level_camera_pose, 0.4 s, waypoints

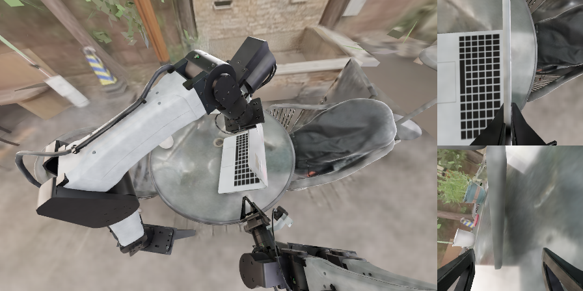R 81 499 77, -19 28 94, 51 85 -15, 66. L 83 295 276, 43 82 37, 90 -42 -10, 4. Camera 575, -6 82 56, 100 7 0
R520625269481528594551585485066 L521574319543582537590458490004

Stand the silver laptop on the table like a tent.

R521620271486520597543590488067 L521574319543582537590458490000
